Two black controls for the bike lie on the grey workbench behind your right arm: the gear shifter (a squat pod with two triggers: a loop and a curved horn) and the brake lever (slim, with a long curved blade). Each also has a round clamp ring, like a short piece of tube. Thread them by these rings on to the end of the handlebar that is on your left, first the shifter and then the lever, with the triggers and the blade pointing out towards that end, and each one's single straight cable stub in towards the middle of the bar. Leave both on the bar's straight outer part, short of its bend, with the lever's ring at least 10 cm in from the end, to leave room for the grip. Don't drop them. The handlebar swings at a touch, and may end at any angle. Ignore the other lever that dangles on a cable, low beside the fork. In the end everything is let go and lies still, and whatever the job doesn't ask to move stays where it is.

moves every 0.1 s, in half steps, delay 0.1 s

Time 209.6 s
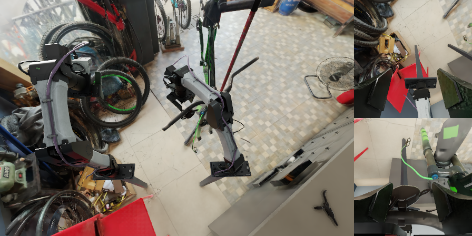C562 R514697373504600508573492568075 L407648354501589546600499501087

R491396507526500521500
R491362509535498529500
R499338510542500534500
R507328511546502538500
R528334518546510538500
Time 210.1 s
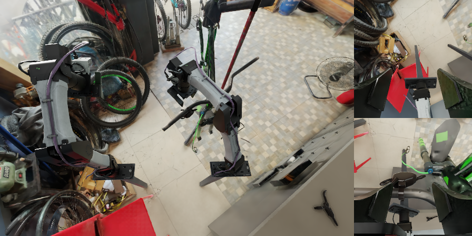C562 R515674373490596526574490566075 L407648354501589546600499501087

R548346522544516538500
R574370534538528533500
R588392539532536532500
R584424537525536527495
R574446534519536525495
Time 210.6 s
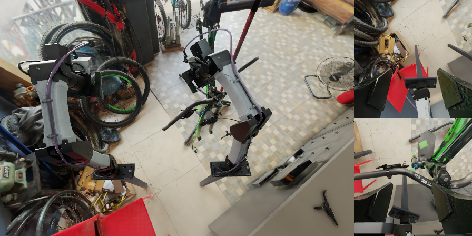C562 R533653377485587546586489550074 L407648354501589546600499501087

R559460530515532522500
R555466529515532522500
R555468527515532522500
R553466525516530520500
R531468522516520518500
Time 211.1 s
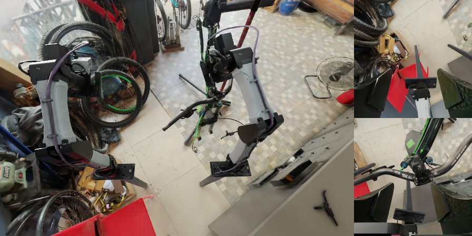C562 R550649380492585552596493527071 L407648354501589546600499501087

R522470521516516518500
R518474520516514516500
R520474519516514516500
R516474518516514516500
R510474519516512514500
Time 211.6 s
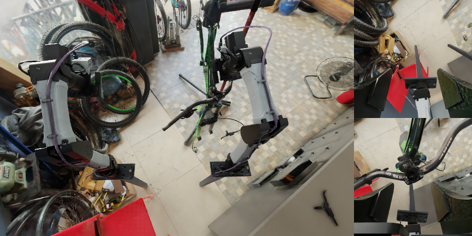C562 R556648380495585553598495517071 L407648354501589546600499501087

R506476519516510514500
R506478519514508514500
R508476519514508514500
R508474519517508512500
R500474518517506512500
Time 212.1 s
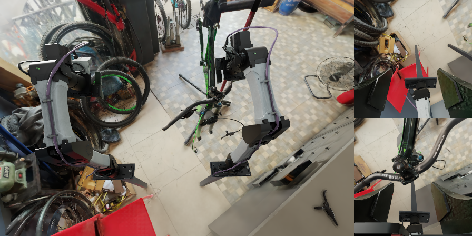C562 R560648381497584554599496511071 L407648354501589546600499501087

R494476517517504512500
R492476517515502512500
R492478517515500510500
R490478517515500510500
R490478517515500510500
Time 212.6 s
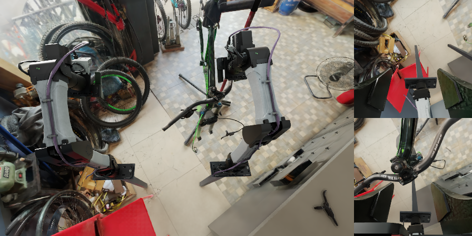C562 R561648381497584555599497510071 L407648354501589546600499501087

R490480515513500510500
R495484511509500507500
R495492509506500503500
R497498506
hold
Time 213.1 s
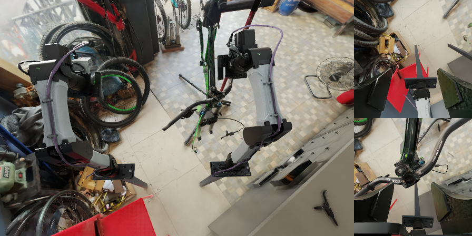C562 R560645383494580560600501509071 L407648354501589546600499501087

hold
hold
hold
R530502500500512502494
R562500502501526506494
R572498501501530506500
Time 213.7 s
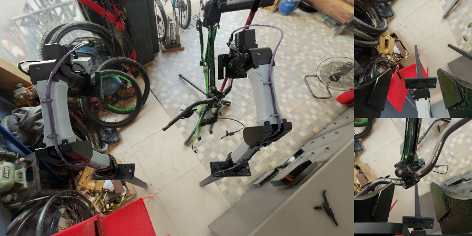C562 R563646384496580559600501505066 L407648354501589546600499501087

R581494500503534508500
R579494500503534508500
R573496499503532508500
R577498498503534508500
R575500493503534508500
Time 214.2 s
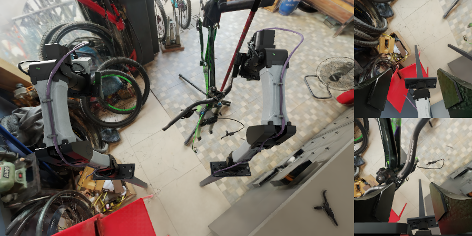C562 R580645384507580560598506481066 L407648354501589546600499501087

R569500493503532508500
R574500491503532508495
R576500489505534509495
R570502489503532508500
R572504485503534508500
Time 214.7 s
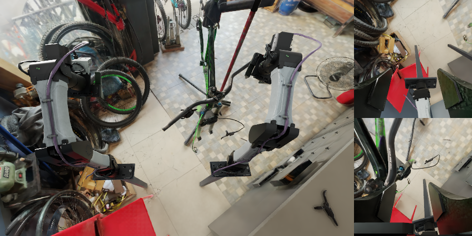C562 R597646381517580558590511459062 L407648354501589546600499501087

R574502485505534509500
R570506485503532508500
R573506481503532508500
R573508481503534508500
R571510481503532508500
